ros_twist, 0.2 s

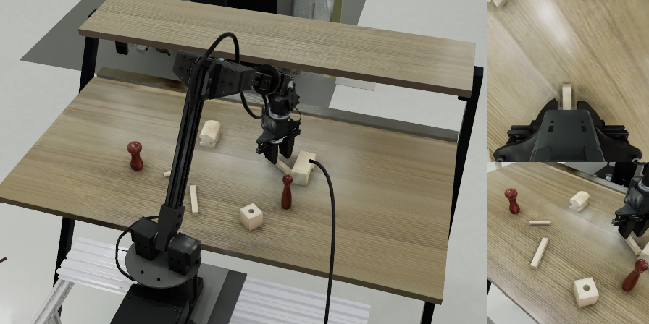R 353 -80 26, 0 0 -100, 81 -59 0, 22. Camera -591 -293 839, 73 22 -65, 28 -96 0

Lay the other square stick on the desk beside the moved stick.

twist: {linear: {x: 0.000, y: 0.003, z: -0.026}, angular: {x: -0.01, y: -0.06, z: 0.05}}
gripper: {position: 0.023}
